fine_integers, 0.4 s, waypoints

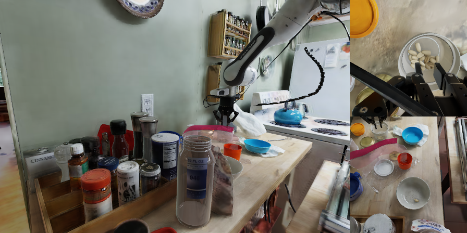R 548 -37 83, -1 0 -100, -92 -40 1, 24. Camera 64 763 315, 73 -65 -20, -67 -75 2
54819,-3703,8280,26225,-17240,-116,2351

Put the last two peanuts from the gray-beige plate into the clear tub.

48715,5539,14367,28165,-14264,-190,2374
